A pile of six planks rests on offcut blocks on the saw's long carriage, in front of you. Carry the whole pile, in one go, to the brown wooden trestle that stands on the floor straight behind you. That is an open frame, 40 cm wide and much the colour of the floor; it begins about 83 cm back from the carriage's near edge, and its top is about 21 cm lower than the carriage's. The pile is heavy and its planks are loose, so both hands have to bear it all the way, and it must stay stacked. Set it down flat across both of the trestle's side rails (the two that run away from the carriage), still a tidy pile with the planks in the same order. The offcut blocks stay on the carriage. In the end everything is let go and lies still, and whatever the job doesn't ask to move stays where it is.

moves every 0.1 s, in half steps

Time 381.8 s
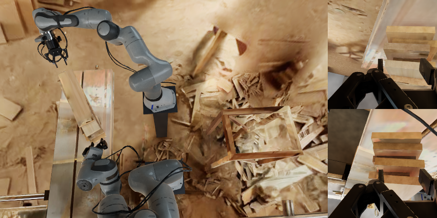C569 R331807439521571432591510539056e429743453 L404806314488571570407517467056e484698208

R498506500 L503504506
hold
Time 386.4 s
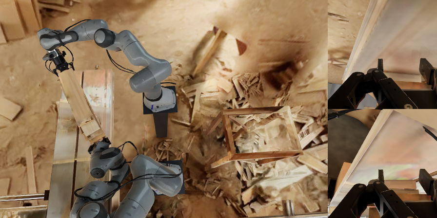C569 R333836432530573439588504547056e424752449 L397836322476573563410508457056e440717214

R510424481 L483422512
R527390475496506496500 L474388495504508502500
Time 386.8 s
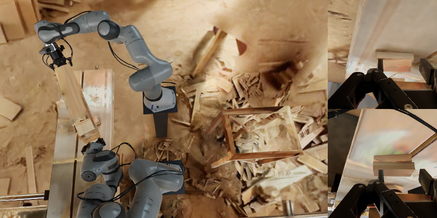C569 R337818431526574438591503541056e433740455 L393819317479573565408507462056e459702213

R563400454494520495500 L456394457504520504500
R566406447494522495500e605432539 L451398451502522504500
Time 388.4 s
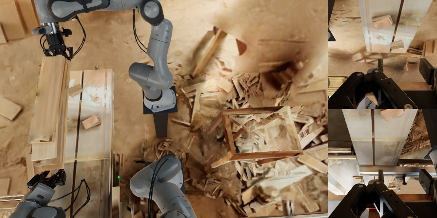C569 R370739395506573432600500509056e485702452 L382739269493573568401500490056e506701207

R541368452494500499500 L534374498504502500500
R547368455 L538374500
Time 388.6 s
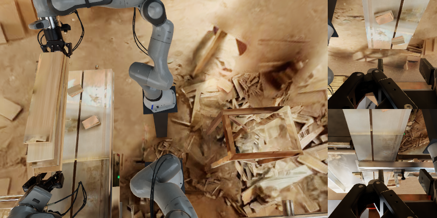C569 R374728392506573432600500509056e487701451 L386728267493573568400499490056e508701207

R551370457 L542374500
R554372461494500497500 L548376505502502498500
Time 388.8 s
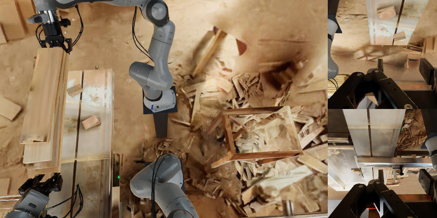C569 R379717390506574433600500509056e490699449 L390716264493573568400499490056e509701208

R556372464494500499500 L550378507
R562374466494500499500 L553380510
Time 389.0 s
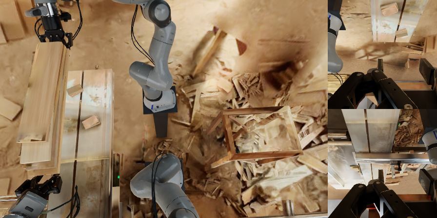C569 R385706389505574433600500508056e491698448 L395705263493573568400499491056e510700209

R564374466494500499500 L557382510504504498500
R570378469494500499500 L565386513
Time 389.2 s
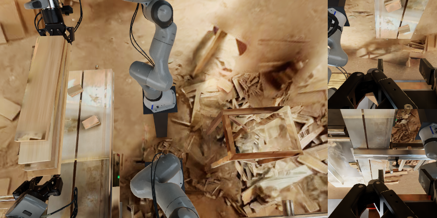C569 R391695387505574433600500508056e493698447 L401695262494573568400500492056e510700209

R574382469494500499500 L567388513
R581388472492500499500 L575392516
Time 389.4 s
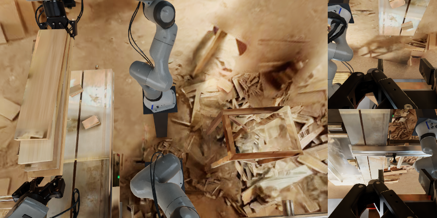C569 R398686386505574433600500507056e495697446 L408685261495573568400500492056e511699210

R585390475492500499500 L579396516
R591398475494500499500 L587404517
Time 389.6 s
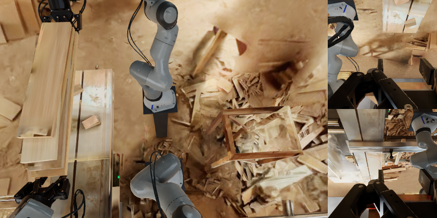C569 R407677386505573432600500507056e497697445 L416676260495573568400500492056e512699211

R597404478 L591410518502502500500
R587422479 L582428521
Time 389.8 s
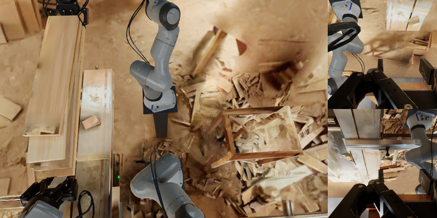C569 R416669385505573432600500507056e499697444 L425669260495573568400500493056e514699212

R574438482494500499500 L570444523
R562450482494500499500 L562456523
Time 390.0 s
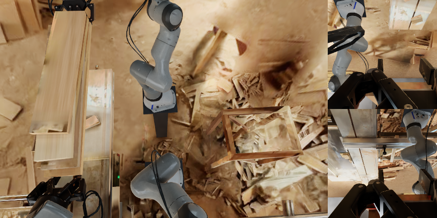C569 R423666385505573432600500507056e501697444 L431665260495573568400500493056e515699212

R546458481494500499500 L544464521
R552458481 L550464521
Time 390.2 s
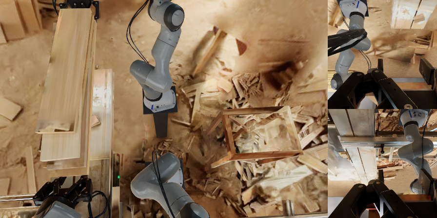C569 R428663385505573432600500507056e503698444 L436663260495573568400500493056e517700212

R560462484 L558468524
R576458486494500501500 L574462524
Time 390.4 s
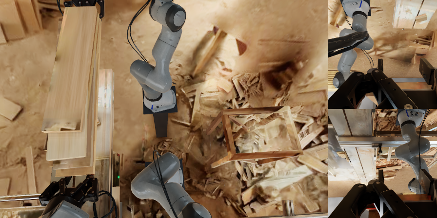C569 R434661385505573432600499507056e505699444 L442661260495573568400500493056e518700213

R558462484494500501500 L556470524
R552468483 L550476523
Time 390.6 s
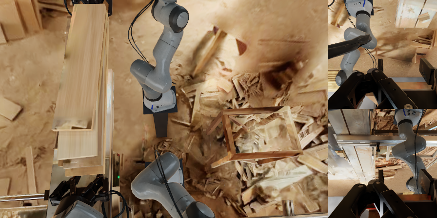C569 R440660386505573432600500507056e508700444 L448659260495573568400500493056e521701213

R558472484 L556478524
R578468486 L576474524
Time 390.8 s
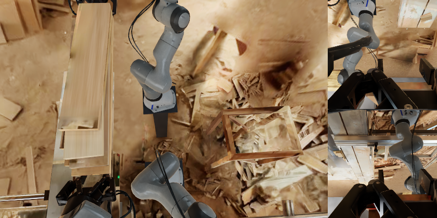C569 R446658386505573432600500507056e510701445 L454658261495573568400500493056e523702213

R562472486494500501500 L558476524
R552478485 L550482523
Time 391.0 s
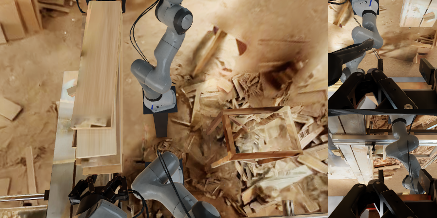C569 R452658386504573432600500507056e513703445 L460657261495573568400500493056e525704213

R558480484 L554484524
R578476486 L576482524
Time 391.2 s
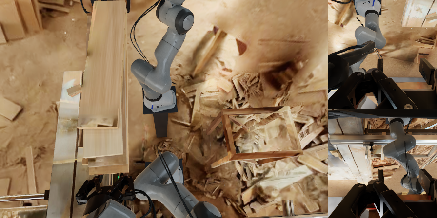C569 R458657386505573432600500507056e515704445 L466657261495573568400500493056e527705213

R562478486 L558484524
R554484487 L550488525
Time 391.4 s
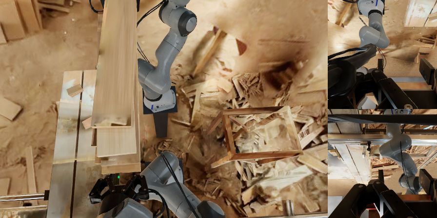C569 R465657387504573432600500507056e518706445 L473657262495573568400500493056e530707213

R558484486 L554490524
R580484488 L576490526502502500500
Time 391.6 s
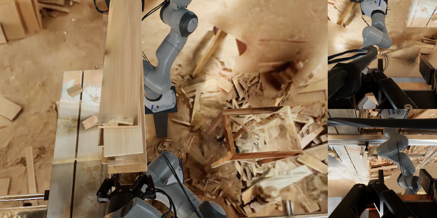C569 R471657387505573432600500507056e520708445 L479657262496573568400500494056e532708213

R562482486 L558488524
R552486487 L548490525
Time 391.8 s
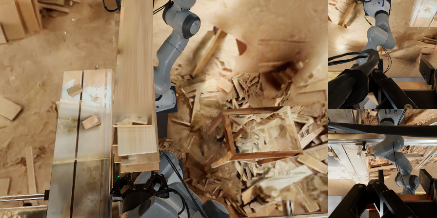C569 R477657387504573432600500507056e523710445 L485657262496573568400500494056e535710214

R556486488 L554492524
R574488488 L572492526
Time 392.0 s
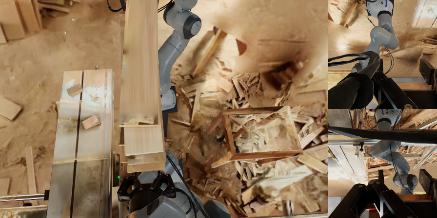C569 R483658388505573432600500507056e524711445 L491657263496573568400500495056e536712214

R562488488 L556492526
R544488486 L538492524
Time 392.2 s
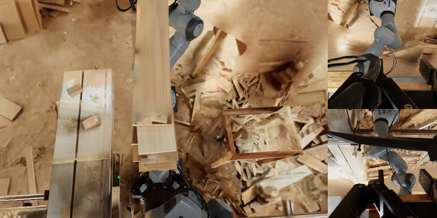C569 R489658388504573432600500507056e527713445 L497658263496573568400499494056e539714214

R534486485 L532492523
R538486486 L538490524
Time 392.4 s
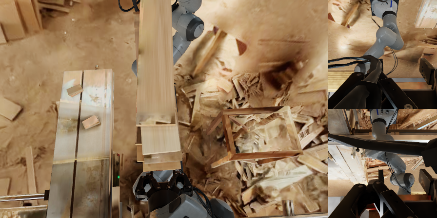C569 R492659388505573432600500507056e528714445 L500658263496573568400500494056e540715214

R535486488 L532490525
R526484487 L522490524
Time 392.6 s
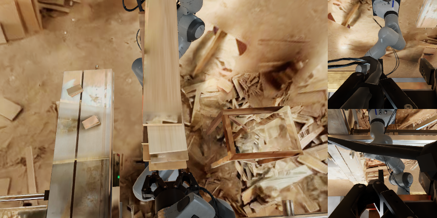C569 R495659389505573432600500507056e529715445 L503659264496573568400500494056e541716215

R520484484 L516490522
R518482484 L516488522
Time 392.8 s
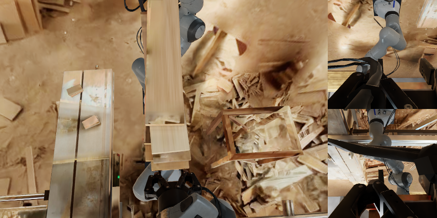C569 R497659388505573432600500507056e529716445 L505659263496573568400500494056e541716215

R520484486 L516488524
R517484488 L514488524
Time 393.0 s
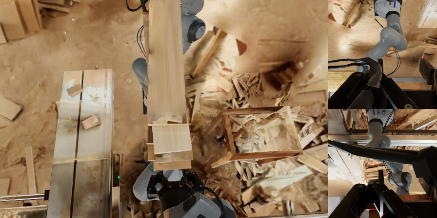C569 R499659389505573432600500507056e530716445 L506659264496573568400500494056e541717215

R518484486 L516488522
R514482485 L510488521
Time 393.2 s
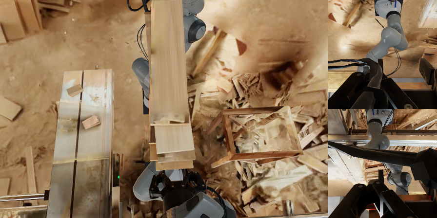C569 R500660389505573432600500507056e530717445 L508659264496573568400500494056e542717215

R508482485 L506486521
R504482484 L500486522
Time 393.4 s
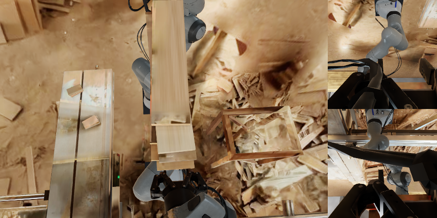C569 R500660389505573432600500507056e530717445 L508659264496573568400500494056e542717215

R502482484 L500486522
R502482484 L500486522
R502482484 L500486522
R502482484 L500486522
R502482484 L500486522
R502482484 L500486522
R502482484 L500486522
R502482484 L500486522
R502482484 L500486522
R502482484 L500486522
R502482484 L500486522
R532486485 L530490525
R562488486 L557492528
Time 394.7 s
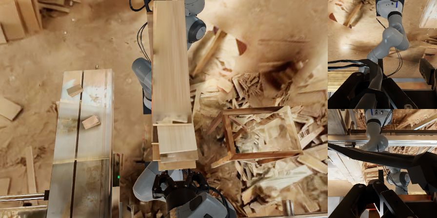C569 R503660389505573432600499507056e531718445 L511660264496573568400500495056e543718215

R582490486 L579494532
R578490486494502501500 L573494532
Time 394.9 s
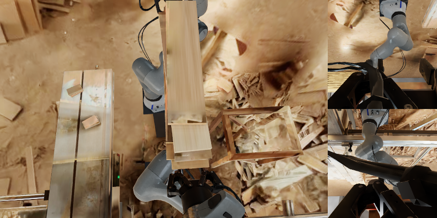C569 R512661390504573432600500507056e533720444 L520661265496573568400499494056e545720216

R570490485 L567494531
R548486483 L545490529
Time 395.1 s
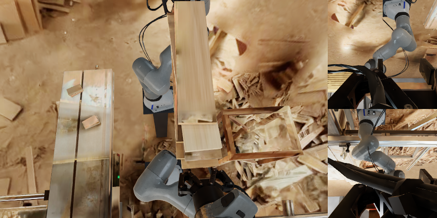C569 R519662390504573432600500507056e535722444 L526662265496573568400499494056e547722217

R552484483 L551490531
R560486482 L557490534
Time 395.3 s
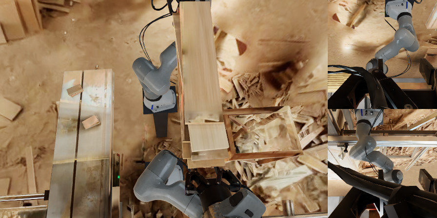C569 R524662390505573432600500507056e536723443 L531662266496573568400500495056e548723217

R576486484 L575490536
R556486482 L553488534
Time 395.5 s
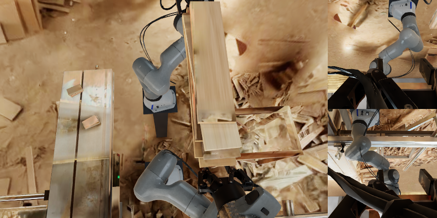C569 R531663391504573432600501507056e537724443 L539663266496573568400499495056e549724218

R550482481 L547484533
R556480480 L553482534
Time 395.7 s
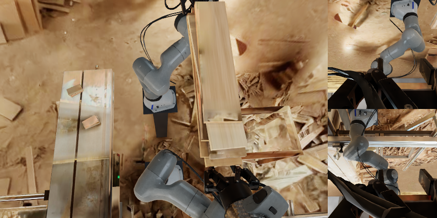C569 R536663391505573432600500507056e538724442 L543663267496573568400500494056e550724218

R576480482 L575484534
R558482482 L553484534
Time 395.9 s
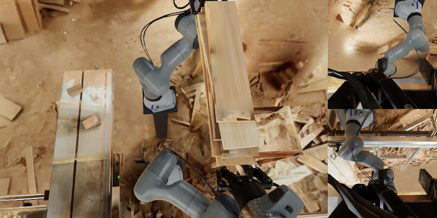C569 R544663392504573432600501507056e539724442 L551663267496573568400499495056e550724219

R550480481 L547482533
R558478480 L553480534
